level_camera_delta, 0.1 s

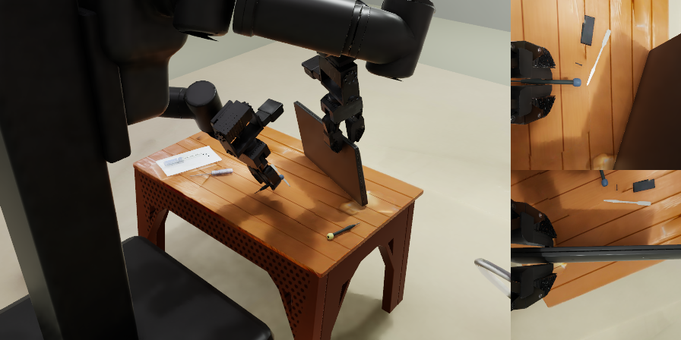R 222 632 1136, 19 93 31, 87 -31 39, 25. L 32 751 1143, 34 88 33, 70 -1 -71, 9. Camera 800, 0 53 85, 100 0 0

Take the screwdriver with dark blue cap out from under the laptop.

R500500500500500500493 L495494498500500500491
